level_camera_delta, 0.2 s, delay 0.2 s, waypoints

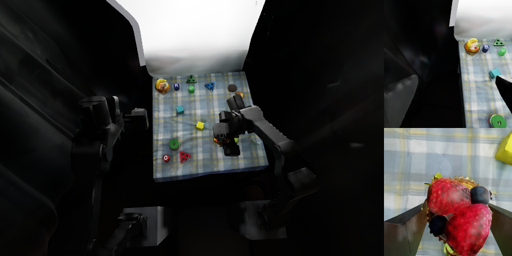R 119 823 282, -36 93 -3, -7 1 100, 58. L -234 584 295, -5 64 76, 100 1 6, 86. Camera 875, -1 93 38, 100 1 0

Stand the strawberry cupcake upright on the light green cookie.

R554501512500554504495 L500500500500500500500
